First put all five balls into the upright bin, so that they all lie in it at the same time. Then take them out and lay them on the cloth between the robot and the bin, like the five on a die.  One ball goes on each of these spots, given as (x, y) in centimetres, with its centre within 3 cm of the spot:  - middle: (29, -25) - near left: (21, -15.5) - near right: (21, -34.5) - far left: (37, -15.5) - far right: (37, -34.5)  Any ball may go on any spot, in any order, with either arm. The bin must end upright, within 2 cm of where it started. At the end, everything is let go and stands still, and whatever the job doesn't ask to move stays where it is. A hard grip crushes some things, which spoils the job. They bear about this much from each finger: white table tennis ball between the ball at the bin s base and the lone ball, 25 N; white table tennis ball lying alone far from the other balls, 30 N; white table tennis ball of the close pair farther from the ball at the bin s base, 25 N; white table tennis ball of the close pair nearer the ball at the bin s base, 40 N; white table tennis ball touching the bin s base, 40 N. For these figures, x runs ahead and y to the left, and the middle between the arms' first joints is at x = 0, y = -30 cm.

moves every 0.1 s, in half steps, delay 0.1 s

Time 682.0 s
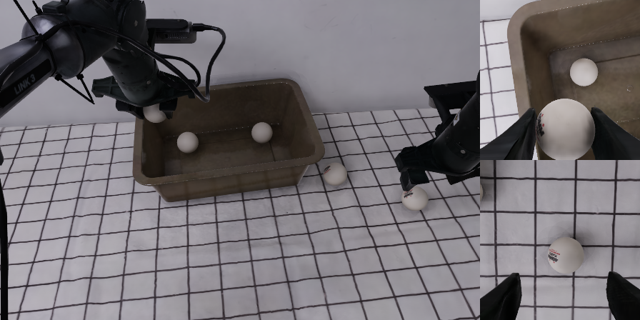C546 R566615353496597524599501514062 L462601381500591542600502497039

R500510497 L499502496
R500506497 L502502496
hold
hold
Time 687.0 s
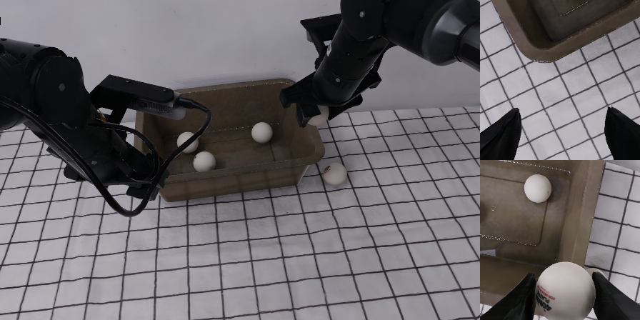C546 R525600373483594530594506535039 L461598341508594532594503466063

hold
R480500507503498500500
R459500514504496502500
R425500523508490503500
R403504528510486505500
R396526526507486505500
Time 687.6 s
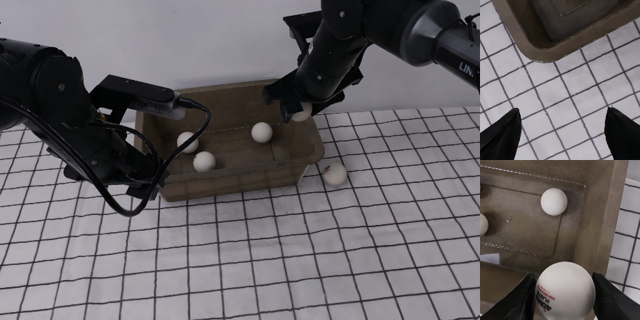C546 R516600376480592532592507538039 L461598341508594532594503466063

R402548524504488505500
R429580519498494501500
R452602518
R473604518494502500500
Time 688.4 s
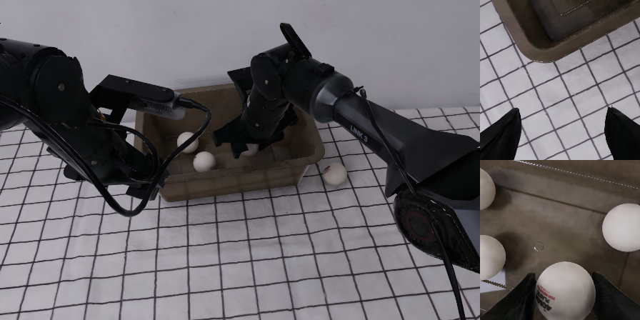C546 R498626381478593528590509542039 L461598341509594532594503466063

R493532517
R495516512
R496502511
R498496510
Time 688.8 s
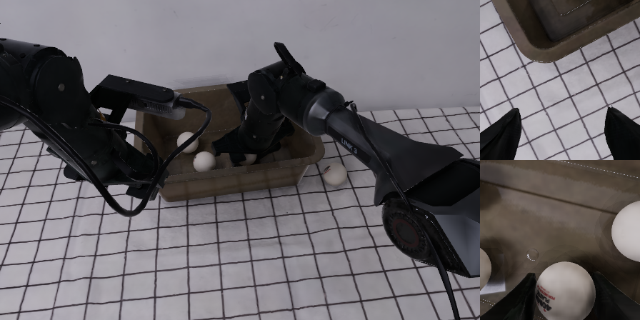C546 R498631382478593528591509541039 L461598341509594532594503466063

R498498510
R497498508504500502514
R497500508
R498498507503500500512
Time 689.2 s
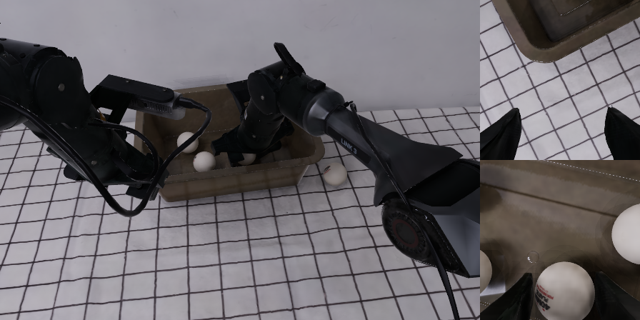C546 R497631383478593529591509541048 L461598341509594532594503466063

R501498504503500500505
R504480499
R508462493
R512430487503490500500
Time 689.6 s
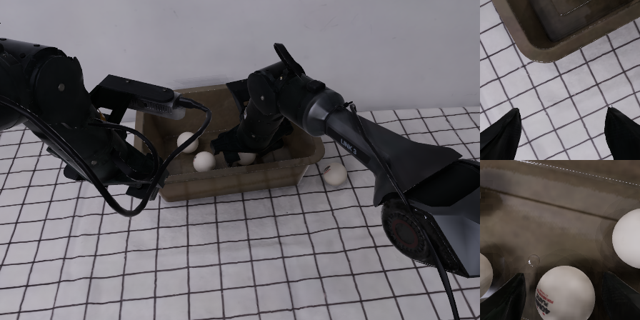C546 R497631383477593530591509541056 L461598341509594532594503466063

R518404481503480500500
R536386474503470503507
R552380468503464503507
R582392466503464503500
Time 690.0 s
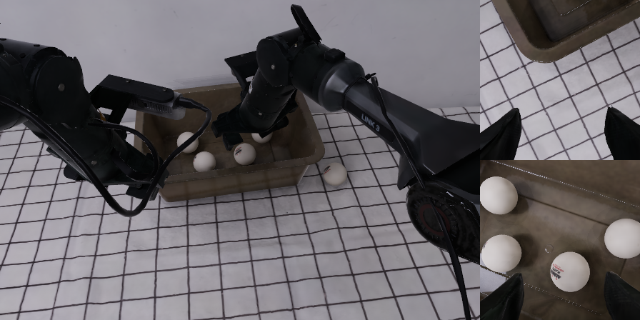C546 R498615380472591530585510551060 L461598341509594532594503466063

R602404465503466503500
R619430463503470503500
R629450463504472505500
R635482463504476505500
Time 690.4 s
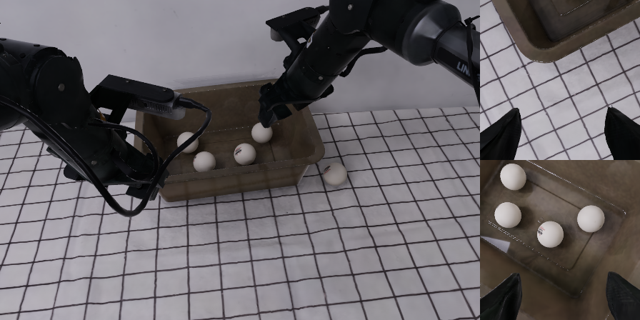C546 R515599376464590526574511566062 L461598341509594532594503466063

R636504467505478503500
R625540474504478505500
R614568476504476505500
R575588483504474505500
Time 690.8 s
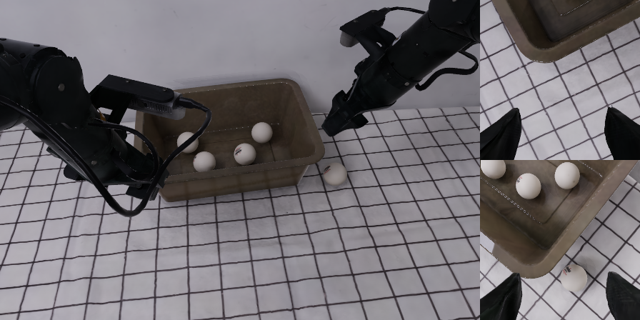C546 R537601370459589522565511575062 L461598341509594532594503466063

R542596487504472505500
R510580494502474506500
R493568492500476506500
R493540492498486504500
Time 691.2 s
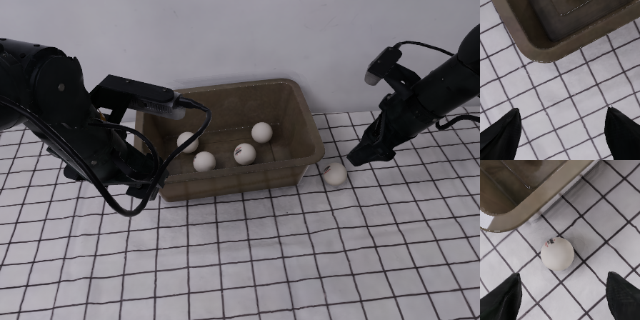C546 R544614369454587518554511584062 L461598341509594532594503466063

R498520494500494503500
R502508496
R502506496
R503506495
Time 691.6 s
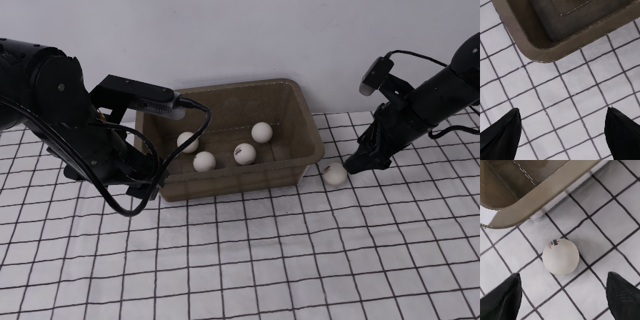C546 R543617369452586516550511586062 L461598341509594532594503466063

R503506495
R503506495
R503504497
hold
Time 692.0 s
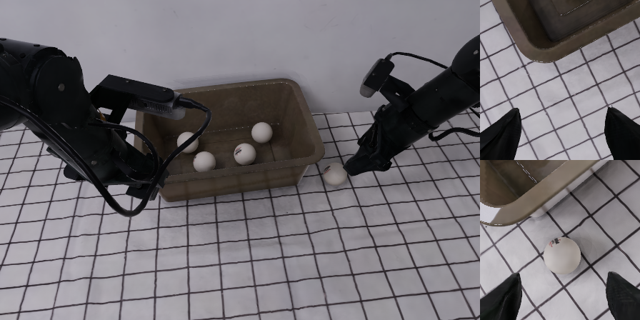C546 R543618368452586516550512586062 L461598341509594532594503466063

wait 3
R489524502500498500500
R478546506500496500500
R469564511500494500500
R462570511500492500500
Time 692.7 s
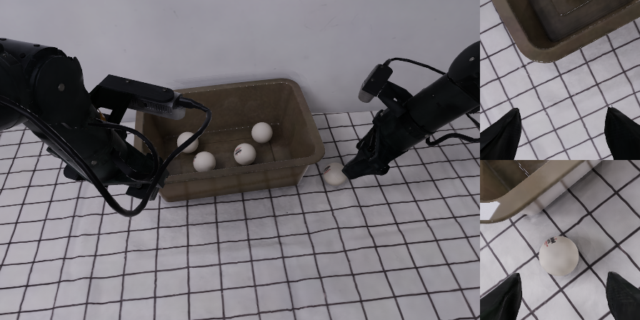C546 R543622369452586516550512586062 L461598341509594532594503466063

R462556511500492500500
R466536513503494500500
R478512514506496500500
R485498513506498500500
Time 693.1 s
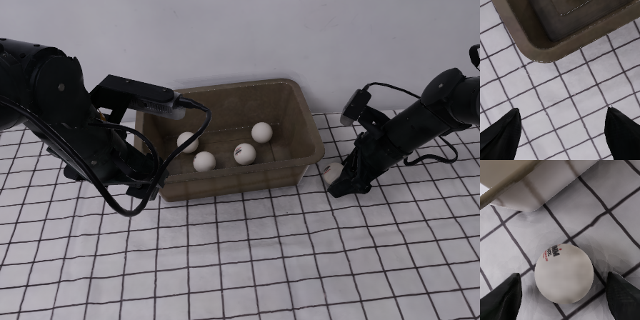C546 R538633369451587512547515587062 L461598341509594532594503466063

R489496509504498499495
R491494508503498500495
R491494508503498500492
R492496507503498500492
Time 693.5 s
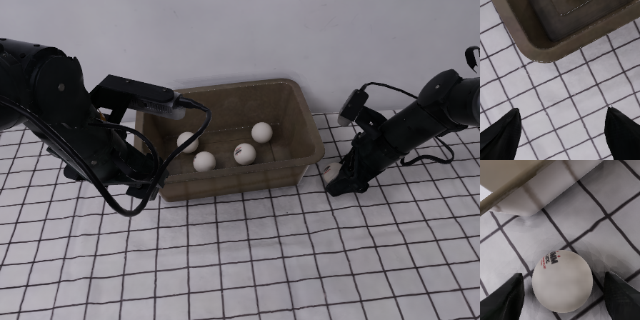C546 R537633370451586512547514587057 L461598341509594532594503466063

R493496504503498500492
R496496501502500499492
R498496501502500499492
R500496503500500500492
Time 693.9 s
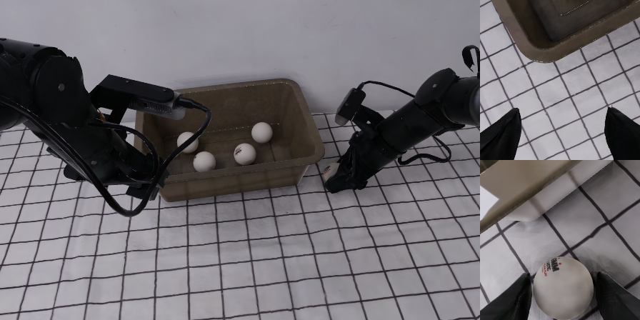C546 R536633370451586513546513588045 L461598341509594532594503466063

R511482501500502500492
R520466496500504500492
R535440488502512499492
R547416481502520499495
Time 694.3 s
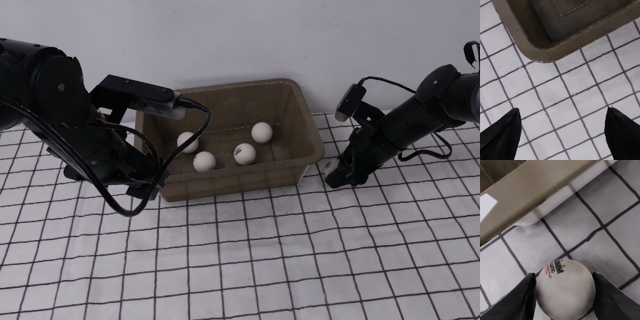C546 R537630371451586515547511588039 L461598341509594532594503466063

R547394481499528498495
R538378483499534498506
R499378496499530498500
R467382508499524498500
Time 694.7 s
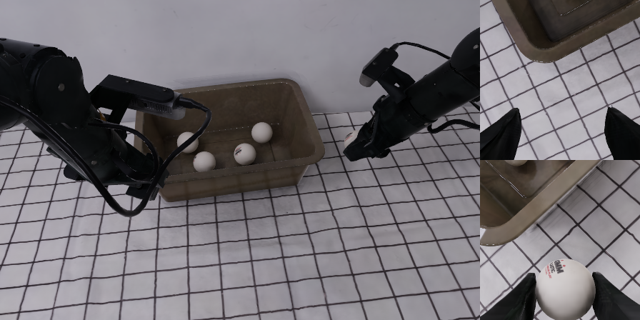C546 R543611371455586525560508580039 L461598341509594532594503466063

R426412524500516500500
R394434533501510502500
R394474536500510503500
R401508535498510501500
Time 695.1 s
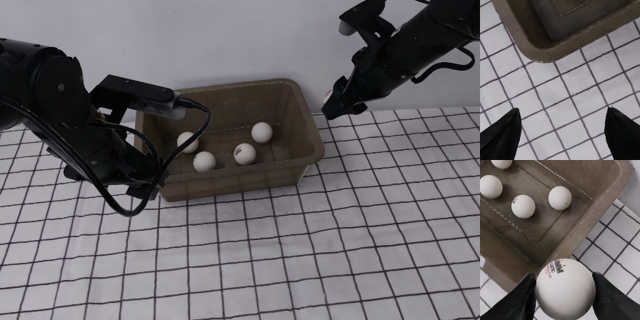C546 R530596376457585531567507574039 L461598341509594532594503466063

R432528525496508501500
R455532521497508500500
R479520513
R495508510
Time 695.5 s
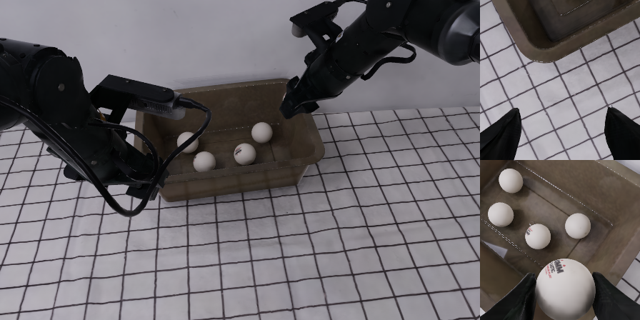C546 R517600380457585530569509572039 L461598341509594532594503466063

R502500509
R504498507
R504498507
R505500506
R504498505
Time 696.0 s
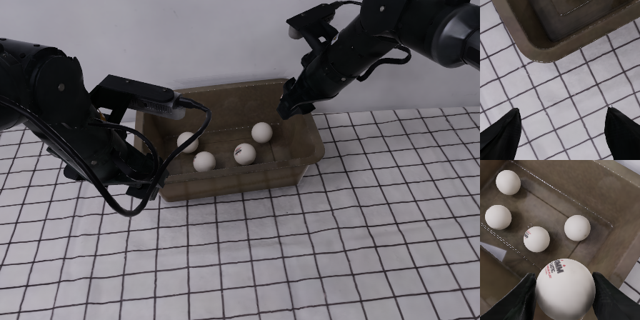C546 R517600380458585531569508571039 L461598341509594532594503466063

hold
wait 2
R485508507501508502500
R473518515503518503500
R444526530507528508500
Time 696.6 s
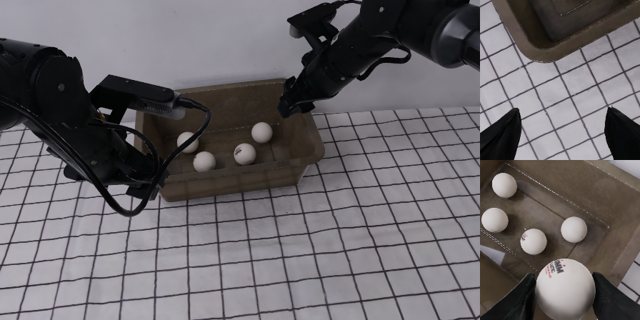C546 R517601382459585533572508569039 L461598341509594532594503466063

R415532539509532511500
R397538546509530513500
R393540550508528512500
R406554547506524510500
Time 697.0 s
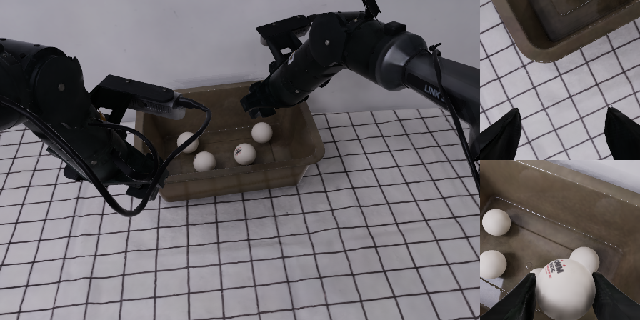C546 R503607389461581544582509556039 L461598341509594532594503466063

R421566540505520509500
R447578525504516507500
R466580516504514507500
R482570510502510506500
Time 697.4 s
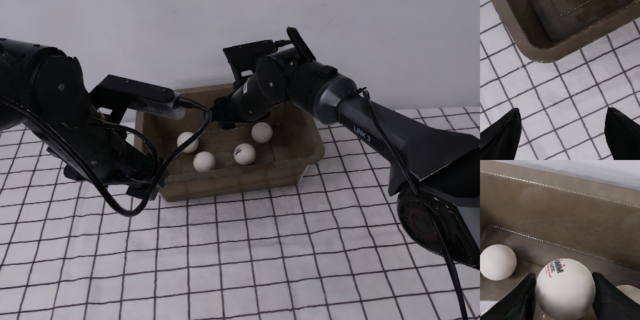C546 R491619394463578550588512547039 L461598341509594532594503466063

R494562505503506503500
R499552498
R499544496
R499528496
